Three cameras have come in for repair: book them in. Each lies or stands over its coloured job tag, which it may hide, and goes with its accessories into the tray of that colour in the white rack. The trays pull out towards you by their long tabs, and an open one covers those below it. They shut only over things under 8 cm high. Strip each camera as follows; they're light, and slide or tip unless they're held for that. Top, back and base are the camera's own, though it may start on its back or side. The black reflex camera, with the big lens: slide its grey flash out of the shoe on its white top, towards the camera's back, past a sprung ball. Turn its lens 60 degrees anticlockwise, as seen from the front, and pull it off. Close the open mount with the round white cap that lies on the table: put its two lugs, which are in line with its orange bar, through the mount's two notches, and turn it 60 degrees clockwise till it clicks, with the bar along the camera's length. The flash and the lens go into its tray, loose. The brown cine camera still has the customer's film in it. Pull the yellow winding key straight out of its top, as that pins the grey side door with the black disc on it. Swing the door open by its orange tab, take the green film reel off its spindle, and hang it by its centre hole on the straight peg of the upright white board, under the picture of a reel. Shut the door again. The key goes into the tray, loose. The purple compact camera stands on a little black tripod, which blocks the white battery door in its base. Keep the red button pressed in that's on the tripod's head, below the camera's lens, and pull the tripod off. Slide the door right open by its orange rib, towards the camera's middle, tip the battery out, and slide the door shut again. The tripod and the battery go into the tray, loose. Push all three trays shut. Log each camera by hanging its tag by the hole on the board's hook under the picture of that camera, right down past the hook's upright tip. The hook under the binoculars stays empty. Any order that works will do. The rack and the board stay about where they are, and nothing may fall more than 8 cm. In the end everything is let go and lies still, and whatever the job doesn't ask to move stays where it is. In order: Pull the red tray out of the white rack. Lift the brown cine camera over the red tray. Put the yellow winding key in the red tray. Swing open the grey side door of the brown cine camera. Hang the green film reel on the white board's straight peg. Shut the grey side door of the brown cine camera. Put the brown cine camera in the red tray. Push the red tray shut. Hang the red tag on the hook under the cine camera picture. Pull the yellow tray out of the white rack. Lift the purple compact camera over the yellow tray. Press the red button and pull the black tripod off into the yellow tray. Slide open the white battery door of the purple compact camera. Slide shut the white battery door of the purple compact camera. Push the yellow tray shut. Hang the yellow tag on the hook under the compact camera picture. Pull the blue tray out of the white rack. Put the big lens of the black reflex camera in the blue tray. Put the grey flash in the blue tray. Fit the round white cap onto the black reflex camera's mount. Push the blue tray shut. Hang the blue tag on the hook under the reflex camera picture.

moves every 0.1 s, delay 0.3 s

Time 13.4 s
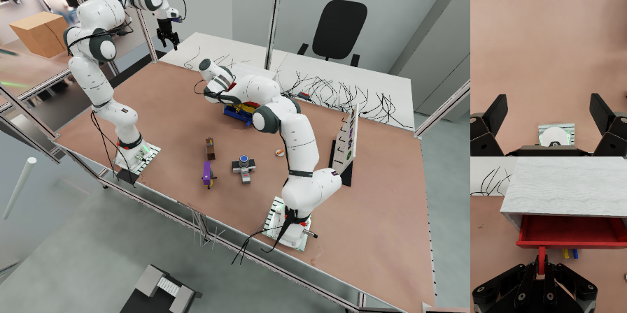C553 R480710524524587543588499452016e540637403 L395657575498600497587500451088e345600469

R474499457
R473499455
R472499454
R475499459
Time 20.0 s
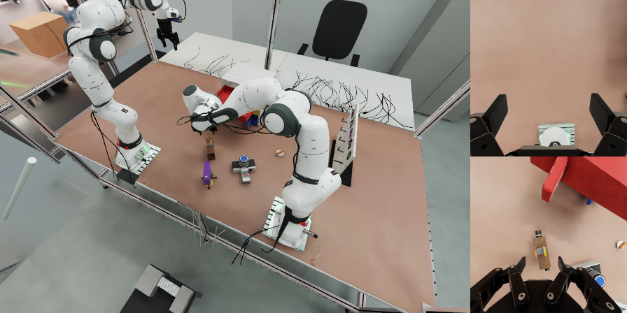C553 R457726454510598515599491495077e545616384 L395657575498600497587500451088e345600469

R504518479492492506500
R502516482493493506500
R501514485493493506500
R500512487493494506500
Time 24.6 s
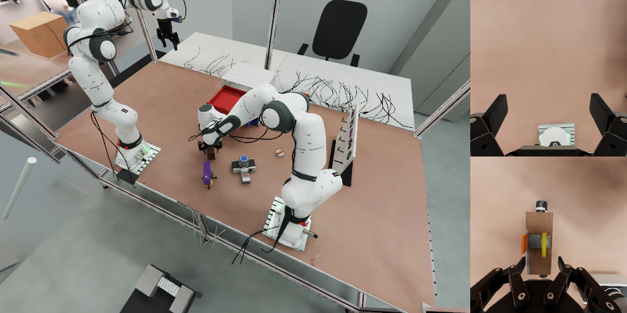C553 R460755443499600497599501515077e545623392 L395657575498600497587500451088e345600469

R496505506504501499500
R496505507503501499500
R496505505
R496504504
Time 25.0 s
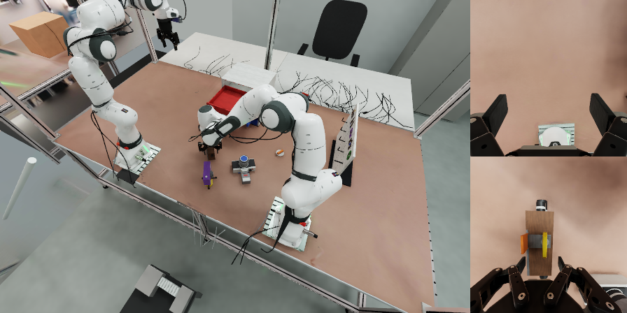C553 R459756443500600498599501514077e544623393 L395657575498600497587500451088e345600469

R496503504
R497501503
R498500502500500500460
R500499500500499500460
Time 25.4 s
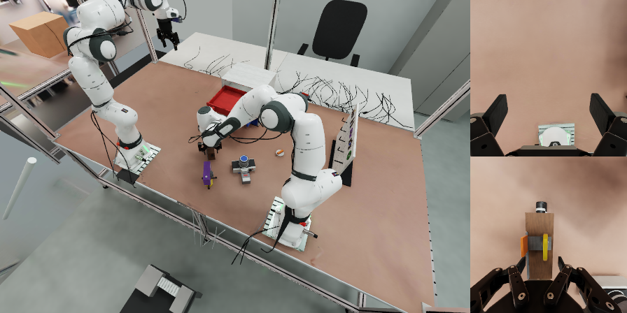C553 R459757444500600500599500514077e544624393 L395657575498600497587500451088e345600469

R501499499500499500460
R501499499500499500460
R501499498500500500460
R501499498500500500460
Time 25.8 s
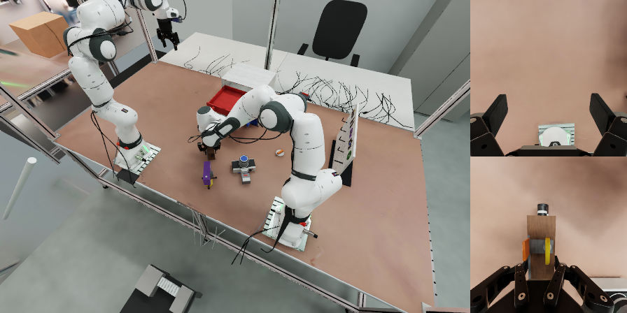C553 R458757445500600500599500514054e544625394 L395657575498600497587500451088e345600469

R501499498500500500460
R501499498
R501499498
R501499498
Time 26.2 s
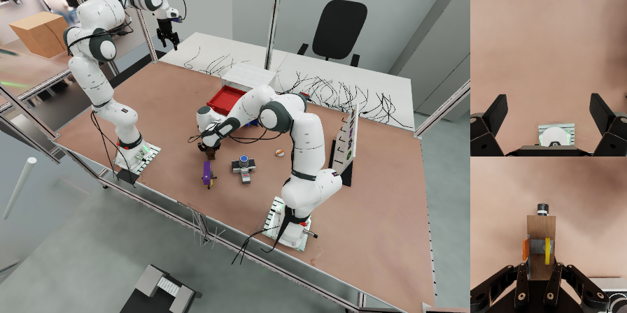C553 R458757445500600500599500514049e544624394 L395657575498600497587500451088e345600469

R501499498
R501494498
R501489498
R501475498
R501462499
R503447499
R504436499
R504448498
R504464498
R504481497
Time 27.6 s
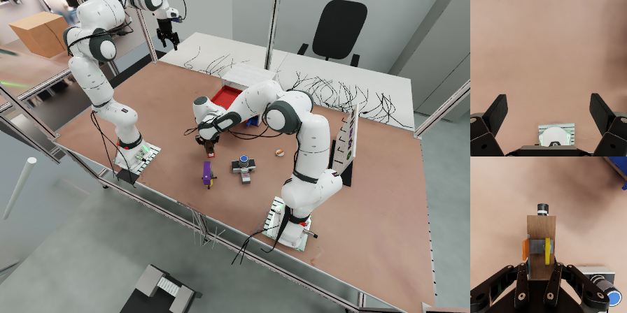C553 R458741445501600502599499513049e547617387 L395657575498600497587500451088e345600469

R500495499
R500496499
R500496499
R500497500
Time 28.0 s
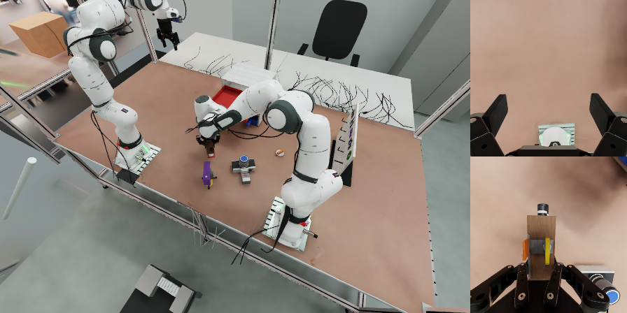C553 R458741445500600500599500514049e548617387 L395657575498600497587500451088e345600469

hold
hold
hold
hold
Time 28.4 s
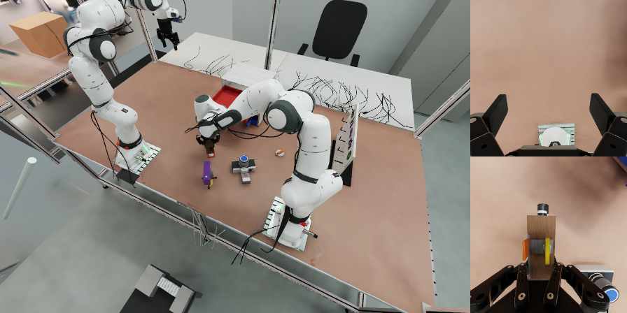C553 R458740444500600499599500514049e548617387 L395657575498600497587500451088e345600469

hold
L513503493499502497500
L526506486497503494500
L528507485497504493500
L534509480496504491500
L538509477496505490500
L542510474496505489500
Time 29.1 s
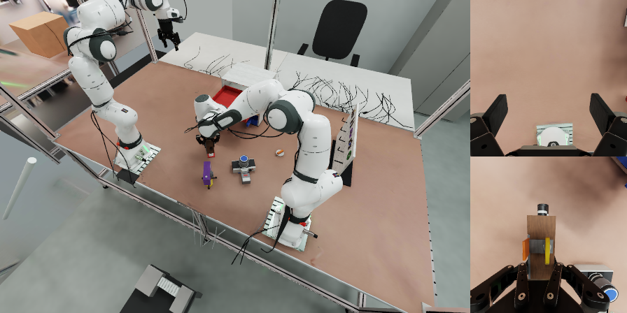C553 R458739444500600500599500514049e548617387 L398657573500600496586498450088e345600469

L532507478497505491500
L532507476497505490500
L533505473496505489500
L537505469496505488500
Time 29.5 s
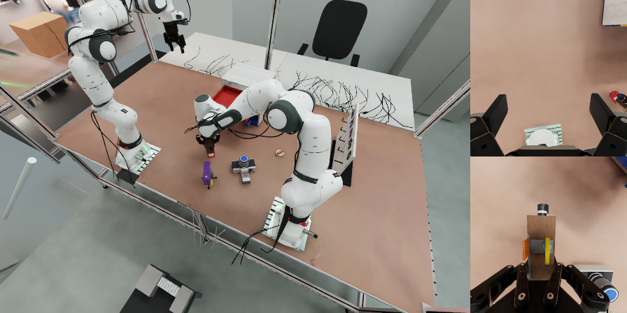C553 R458739444500600500599500514049e548617387 L409660568508599491584489447088e346600469

L528504474497504491500
L529503472497504490500
L531503470496504489500
L535503466495504488500
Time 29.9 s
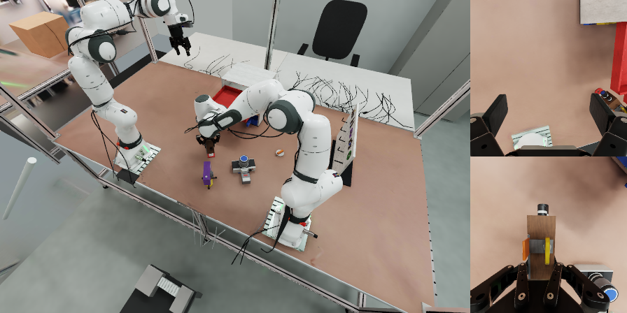C553 R459739444500600500599500514049e548617387 L419662561516598486580479444088e346600468

L526503472497503490500
L527502471497503490500
L529501468496503489500
L533501464495503488500
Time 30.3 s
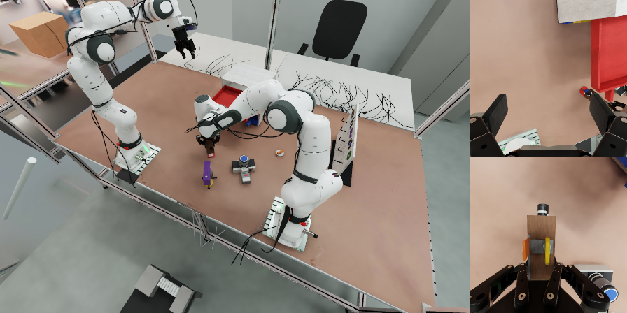C553 R459740444500600500599500514049e548617387 L428663554523595481577470443088e346600466

L525501471497503490500
R502490501501499503490 L525501470496503490500
R504479502502498505490 L527500467496502489500
R507470503503497507490 L531499463495502488500
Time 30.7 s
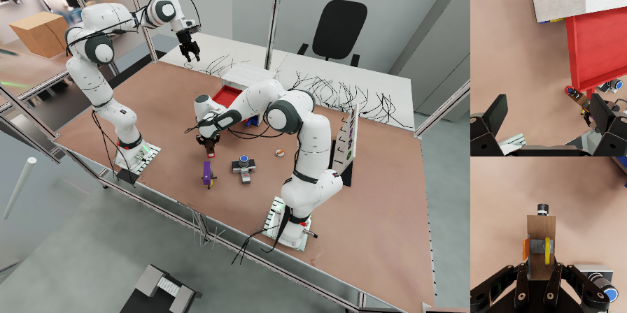C553 R459740444500600500599500514049e548617387 L437664546531592476572461443088e346600465

R510473502503498505490 L524499470496501490500
R517468502504497505490 L523499468496501490500
R521464501504497506490 L525499467495501489500
R525460502504496507490 L528498462494501488500
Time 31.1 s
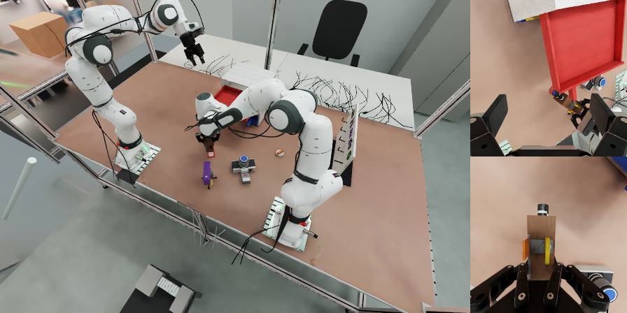C553 R458735446496600501599504515049e549615384 L446664538538588470567452444088e346600463

R523467502503497506490 L522499469496501490500
R526467503504497505490 L522499468496500490500
R526466503504497506490 L523498466495499490500
R528463504504496506490 L526497461493499488500
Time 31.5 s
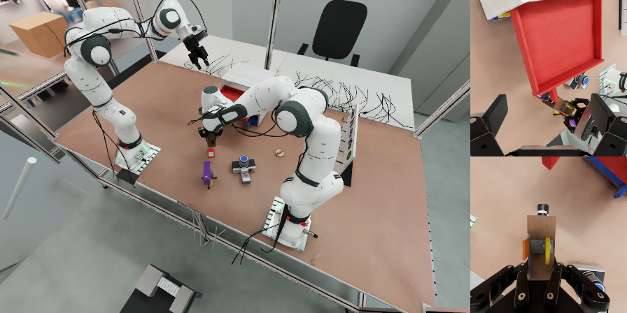C553 R462725447490599503598509517049e554609377 L454664529545582465562443446088e346599461

R523470503503497505490 L520498468495499490500
R526469504504497504490 L519498467495499490500
R527468504504497504490 L520498465494498490500
R530465505504497505490 L523497460492498489500
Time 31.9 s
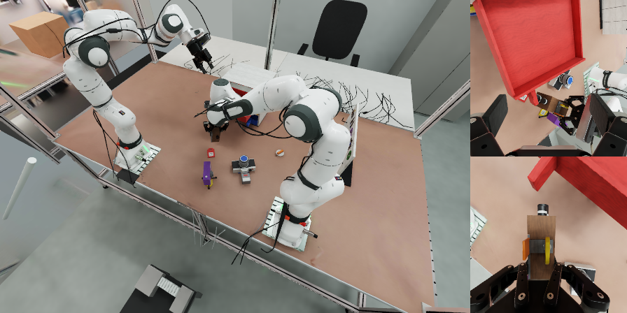C553 R469715449484599505597515520049e559604368 L462664520551576459557435450088e346599460

R526471504503497503490 L518498467494498491500
R529470505503497503490 L517499466494497491500
R530468505503497504490 L518499465493495490500
R532464506503497505490 L520499460491495489500
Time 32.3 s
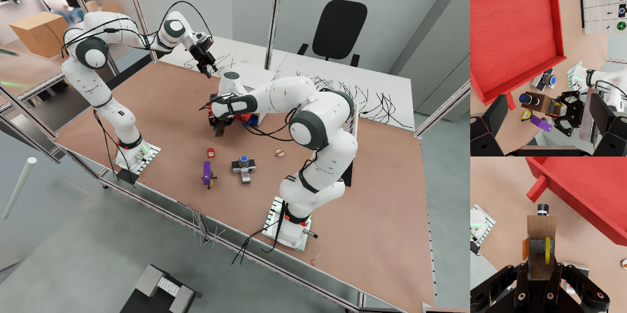C553 R475706451478597507595520523049e562601359 L469664511557568454552427456088e345599458

R528471505502498503490 L514500467494496491500
R529469505502498503490 L512502466493494492500
R527470505502497504490 L511501467492493492500
R527470506502497505490 L511502466491492492500
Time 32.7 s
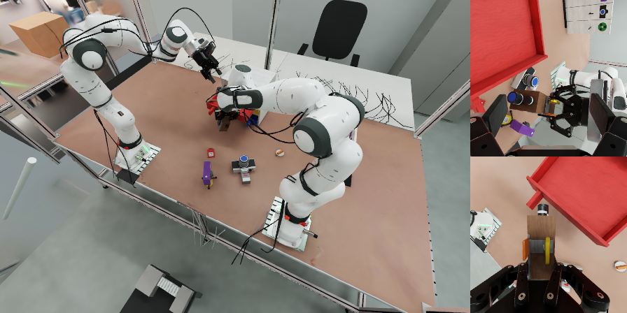C553 R482697453472596509594525525049e564600351 L476664501564559450546419464088e345599456

R527472506502497504490 L509503468493493492500
R520481504502498503490 L504502478496495494500
R516484502501498502490 L501502483497495495500
R513487501501498502490 L500500487497495496500
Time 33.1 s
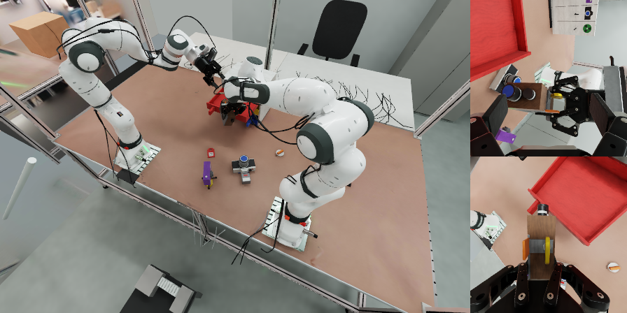C553 R489688455467594510592529528049e566599344 L481665491570549448542413475088e344599453

R512487501501498503490 L500500488497494496500
R512488502501498503490 L500501488497495497500
R512489502 L500501489498495497500
R511490502 L499501490498496497500
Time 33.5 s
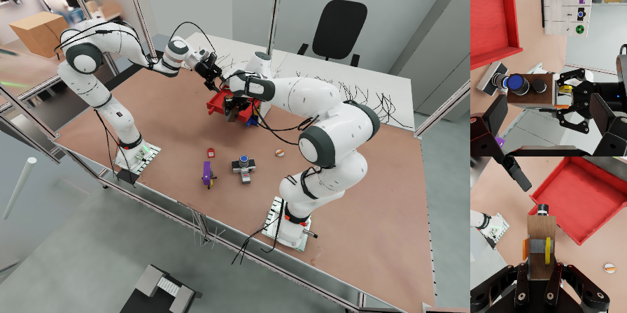C553 R493683455464593511590531530049e567599341 L483666486573544448540411480088e343599452

R510490501501499502490 L499500490498496497500
R510490502 L499500490498496497500
R509491502 L499499492499496497500
R508494501 L498499494500496497500
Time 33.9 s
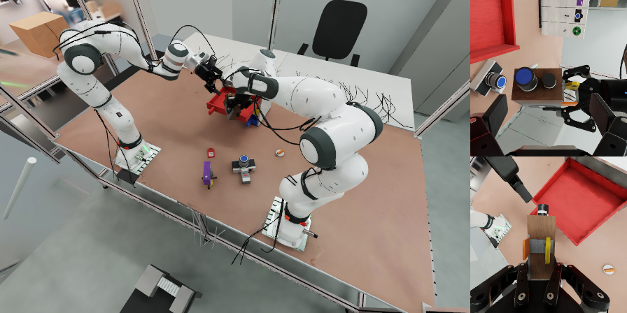C553 R495680456462592511589533531049e568599340 L484667483575542449540410485088e342599451

R506496500 L497498496501497497500
R505498500 L497497497501497497500
R505498500 L497497497501498498500
R504498501 L497497497501498498500
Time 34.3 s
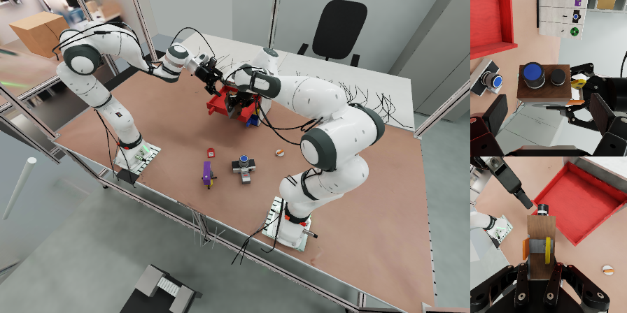C553 R497678456461591512589534531049e568599339 L484668482576540449539409487088e342599450

R503499501 L497498497
L497498498
L498499499
R498500500
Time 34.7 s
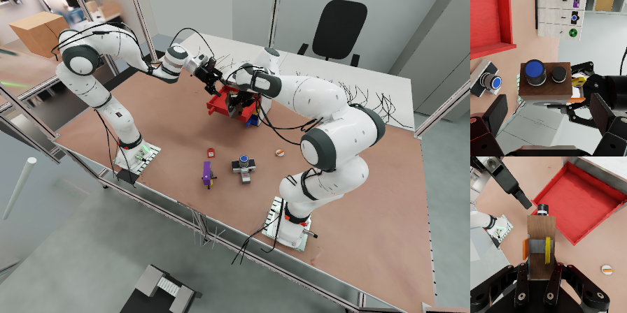C553 R498677457460591512588534532049e568599338 L484667481578539450538408487088e341599449

hold
hold
L502501501
L502501501
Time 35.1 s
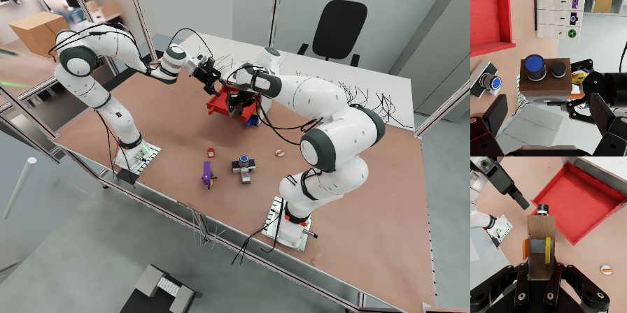C553 R498677456461591511588534532049e568599338 L483667481578539451538408487088e340599448

L502501501
L502501501
L502501501
L502501501
L510506496499500500500
L519511491498499499500
L518511491
L521512489
L521510491
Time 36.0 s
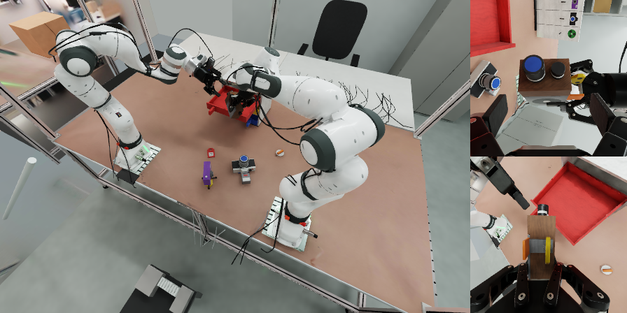C553 R498677456461591512588534532049e568599338 L484667480579538451537408488088e340599448

L521506493
L520505494
L519504495
L517503496
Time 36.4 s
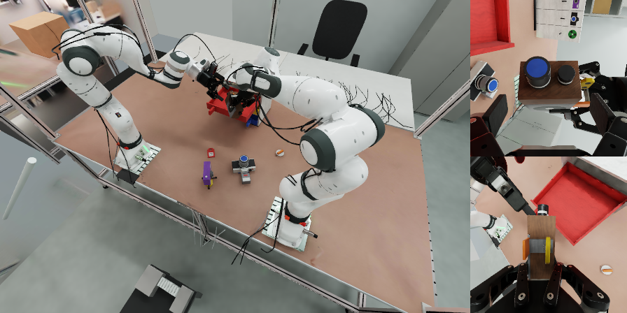C553 R498677457461591512588534532049e568599338 L488671476579538452537408489088e343599450

L516502497
L515502497
L514501498
L514501498
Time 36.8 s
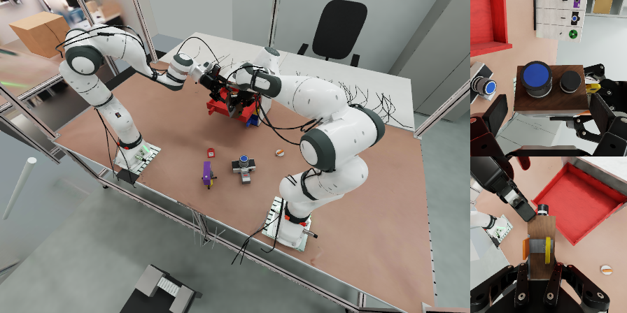C553 R498677457461591512588534532049e568599338 L492673474579538452538408489088e346599452

L512501499
L510500499
L509499500
L508498501
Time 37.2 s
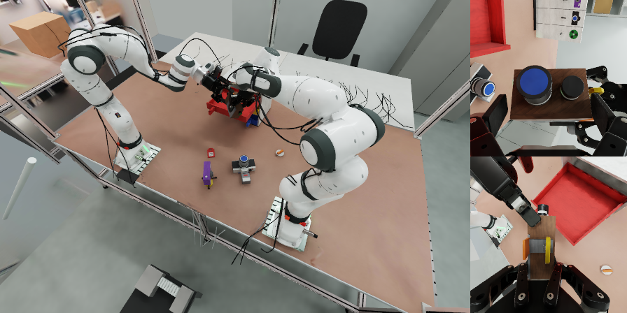C553 R498677457461591512588534532049e568599338 L494674473579538451538408489088e347599453

L507498501
L507498501
L506498501
L506499501
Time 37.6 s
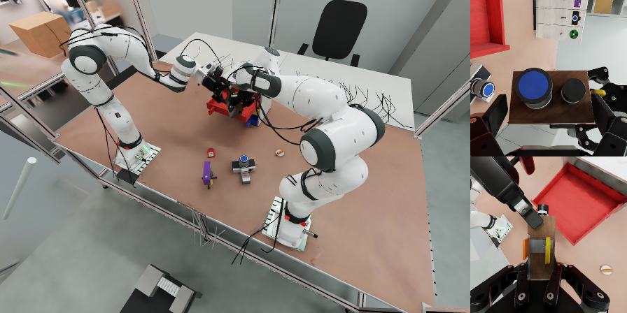C553 R498677457461591512588534532049e568599338 L495674473579538451538408489088e348599453

L504500501
L503500500
L501500500500500500460
L500500500500500500460
L499499500500500500460
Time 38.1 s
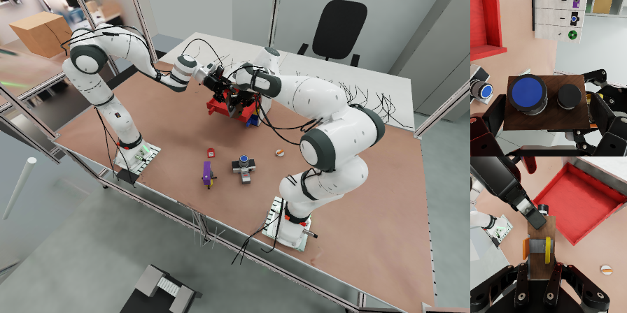C553 R498677457461591512588534532049e568599338 L497674473579537451537408489088e349599454

L499498498500501500460
L499498499500501500460
L499498499500501500460
L499498499
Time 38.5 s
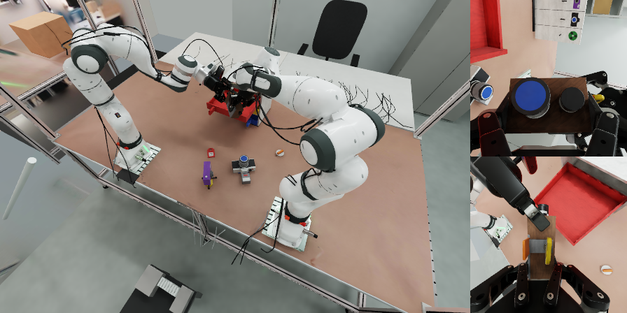C553 R498677457461591512588534532050e568599338 L497674473579538452537408489073e350599455

L499498499
L499498499
L499498499
L499499499
L499499499
L499498499
L499499499
L499499499
L499499499
L499499499
L499499499
L499499499
L499499499
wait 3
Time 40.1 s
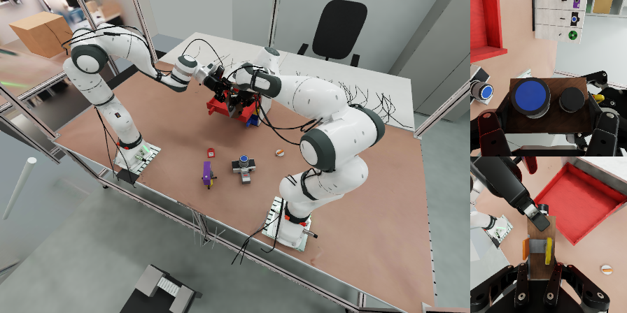C553 R498677457461591512589534531050e568599338 L497674473579538451537408489073e350599455

R500500500500499500528
R501500500500499500528
R501500500500499500528
R501501500500499500522
R501503499500499500509 L500501504
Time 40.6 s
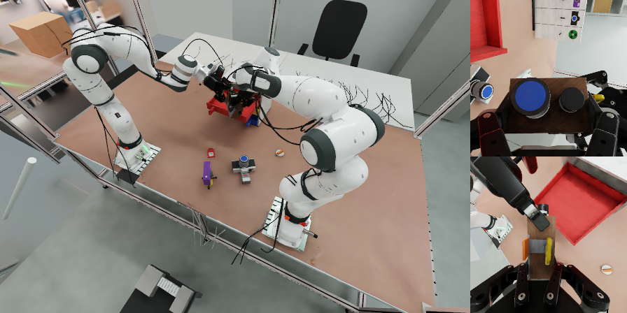C553 R498677457461591512589534531055e568599338 L497674473578537450537408489073e350599455

R502504499 L500502504
R502503499 L500502504
R502502499 L500502504
R502501499 L500502504
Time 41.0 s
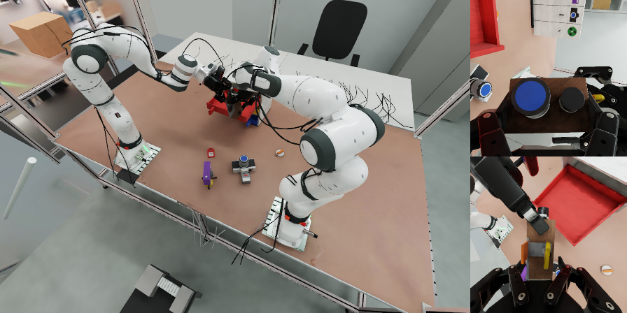C553 R497677457460591512588534532077e568599338 L497674472578537449536408489073e350599455

R501501499 L499501503
R501501498
R501501498
R508485496
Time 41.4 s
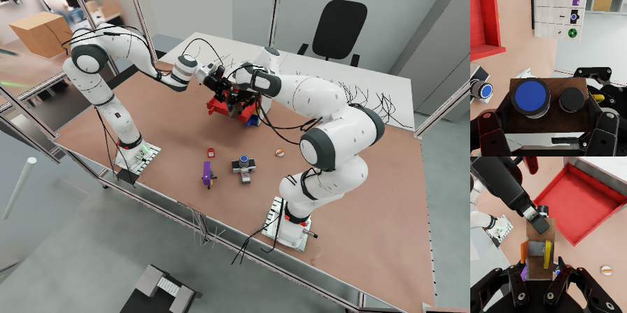C553 R498677457460591512588534532078e568599338 L497674473578538450537408488073e350599455

R515469494
R520453492
R524442490
R521447494503501500478
R518458500506502500478
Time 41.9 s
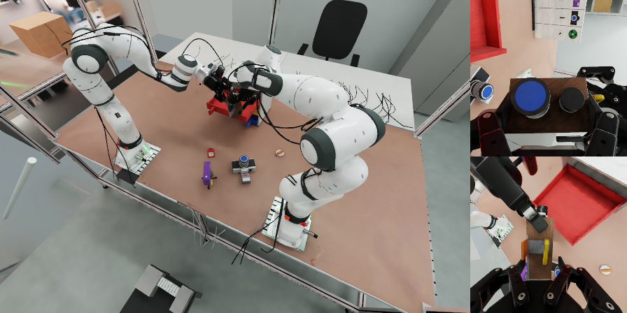C553 R499674457460591511588535532078e568599338 L497674473578538451537408488073e350599455

R515469511508504500460
R514475519509504500465
R511482520509504500466
R508488518508504499482
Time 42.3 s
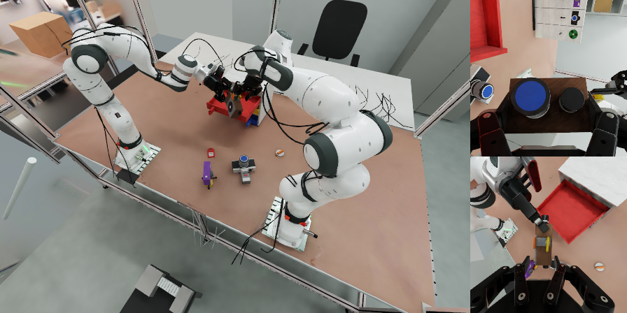C553 R504660457458590514587536533058e570600333 L497674473578538451537408488073e350599455

R506493515507503499495
R504496511506503499500
R504498507504502499500
R504500504503502499500
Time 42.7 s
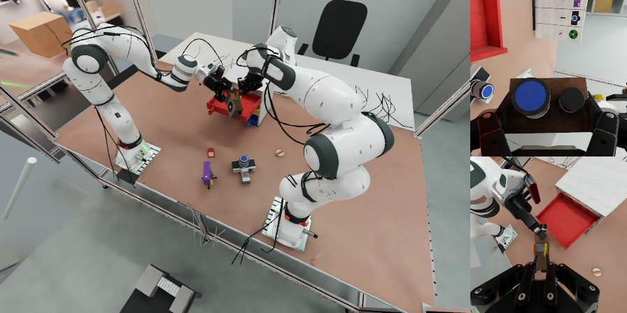C553 R506655462457587522588535533022e570600332 L496674473578538451537408489073e350599455

R504501502502502498500
R504502502
R504502501
R504502501
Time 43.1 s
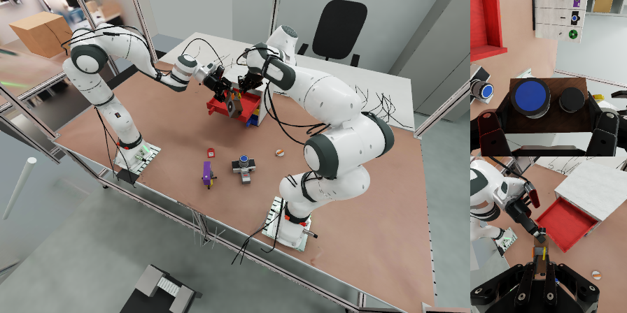C553 R506654464457587525588535533021e570600332 L496674473578538451537408489073e349599454

R503501500
R503500499
R503499498
R503499498
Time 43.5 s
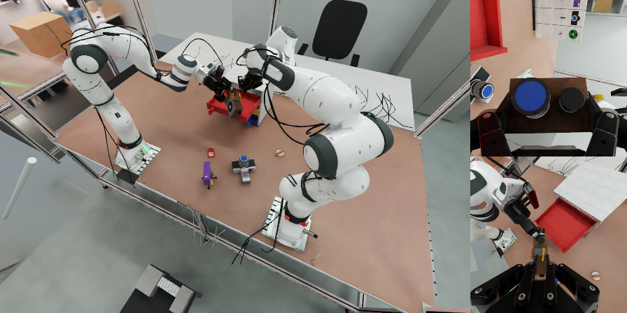C553 R506654464457587526588534532021e569600332 L496674473578538451537408489073e349599454

R502499498
R502500499
hold
hold
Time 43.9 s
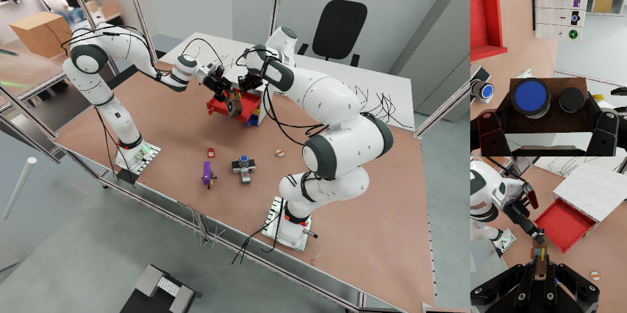C553 R507654464458587527589533532021e569600331 L496674473578538451537408489073e349599454

hold
hold
hold
hold
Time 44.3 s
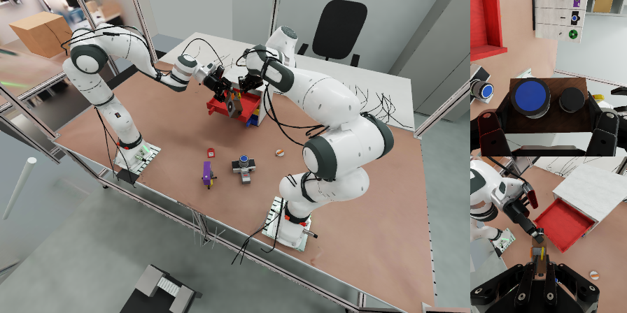C553 R507654464459587527589532532021e569600330 L496674473578538451537408489073e349599454

R494509502500500501500
R490518504500501502500
R486524506
R484526508
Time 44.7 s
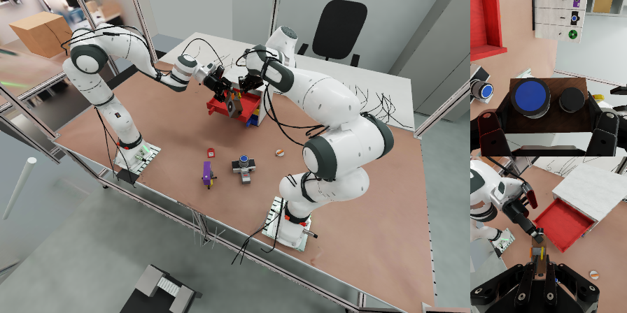C553 R507654464459587527589532532021e569600330 L496674473579538451537408489073e349599454

R485519507
R486513507499499503500
R487509506499499503500
R488505505499499503500
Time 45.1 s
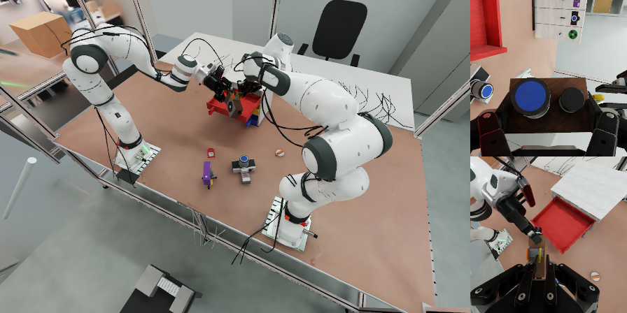C553 R506660465460587529590531531021e568600331 L496674473579538451537408489073e349599454

R489504504499499503500
R489503504499499503500
R490503504499499503500
R490502503499499503500
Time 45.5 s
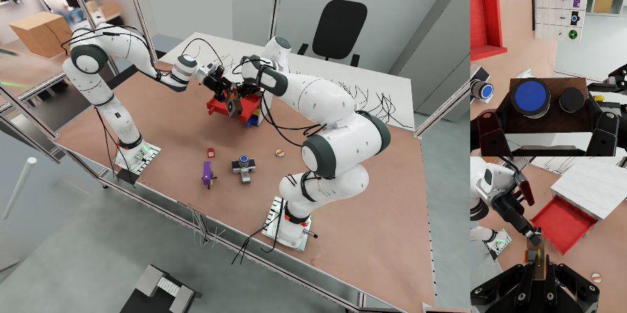C553 R505663466460587529590531531021e568600332 L496674473579538451537408489073e349599454

R490502503499499503500
R490502503499499503500
R490502503499499503500
R490502503499499503500
R492500502499499503500
R494498502499499503478
R497497502500499502478
R499495502500499501479
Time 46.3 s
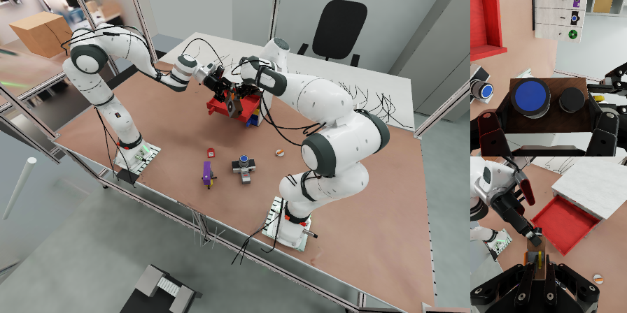C553 R503664466459587528590532531021e568600334 L496674473579538451537408489073e349599454

R503498502500499500493
R502498501500499500493
R502498501500499500493
R502498501 L501500498
